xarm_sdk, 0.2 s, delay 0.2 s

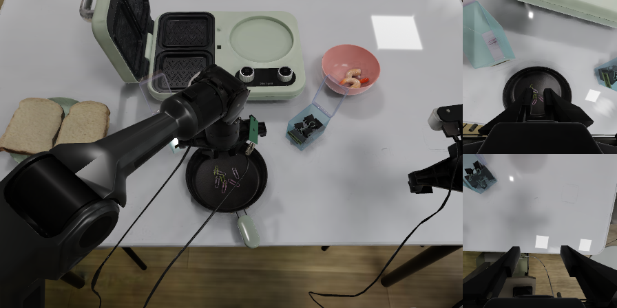R 251 -337 141, 22 -6 -97, 8 -99 8, 70. L 352 25 64, 11 1 -99, 18 -98 1, 17. Camera 17 10 680, 47 0 -88, -1 -100 0
right.set_servo_cartesian([251.3, -337.5, 140.6, 175.2, -12.3, 5.6])
right.set_gripper_position(709)
left.set_servo_cartesian([352.2, 24.6, 63.9, 179.4, -6.2, 10.3])
left.set_gripper_position(171)

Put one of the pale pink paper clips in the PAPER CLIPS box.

right.set_servo_cartesian([251.5, -337.6, 140.6, 175.2, -12.3, 5.6])
left.set_servo_cartesian([339.7, 8.0, 61.9, 178.1, -2.6, 16.6])
left.set_gripper_position(183)
